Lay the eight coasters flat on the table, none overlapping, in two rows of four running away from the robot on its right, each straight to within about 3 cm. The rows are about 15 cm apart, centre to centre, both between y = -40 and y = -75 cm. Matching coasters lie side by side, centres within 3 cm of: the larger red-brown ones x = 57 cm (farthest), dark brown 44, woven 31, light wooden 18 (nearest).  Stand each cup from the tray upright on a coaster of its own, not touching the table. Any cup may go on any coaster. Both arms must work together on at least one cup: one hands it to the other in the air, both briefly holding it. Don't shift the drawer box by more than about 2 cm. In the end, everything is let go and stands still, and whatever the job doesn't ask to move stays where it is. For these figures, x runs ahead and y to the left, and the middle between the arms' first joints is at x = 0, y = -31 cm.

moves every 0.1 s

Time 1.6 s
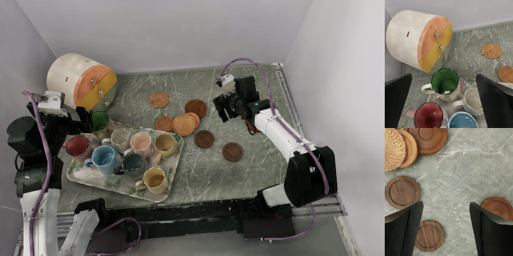C559 R529686382465567565583490554063 L404641355503514599599514495092

R466505529500491495494
R472503522501493496500
R473506521500493496491
R472507520499493495491
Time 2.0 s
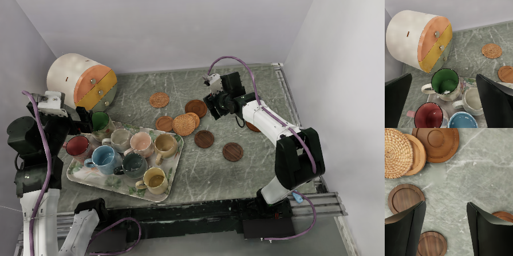C559 R521691386464571560579490560057 L404641355503514599599514495092

R467508525498491495494
R463516523496490494491
R465521519494489493491
R468520516494490493493
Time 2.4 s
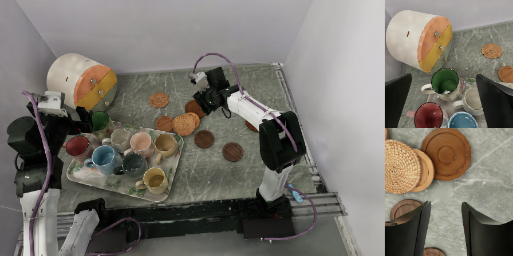C559 R509698394462576553573489568043 L404641355503514599599514495092

R470520515493489493493
R473520513493489493494
R476519511493490493500
R482515506495491494500
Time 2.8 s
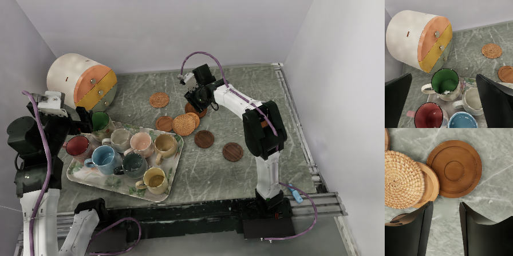C559 R502704399463581545567489573037 L404641355503514599599514495092

R486514501495492495500
R490512499495492496500
R491510501496492497500
R491510501496492497500
